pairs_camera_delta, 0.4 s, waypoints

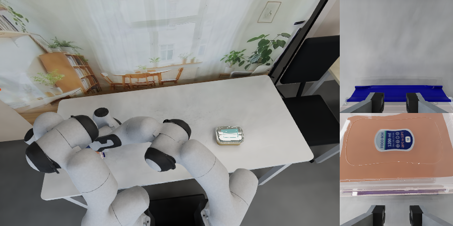R -403 166 1223, -23 61 76, -35 -78 52, 27. L -577 232 1185, 28 47 84, -34 -77 54, 24. Camera 1182, -2 -55 -83

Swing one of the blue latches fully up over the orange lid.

R: position x=+11 y=+2 z=+8 rotation rx=-4.4 ry=-8.9 rz=+4.8 grip=+17 | L: position x=-9 y=-1 z=-3 rotation rx=+5.0 ry=+7.7 rz=-8.1 grip=+37
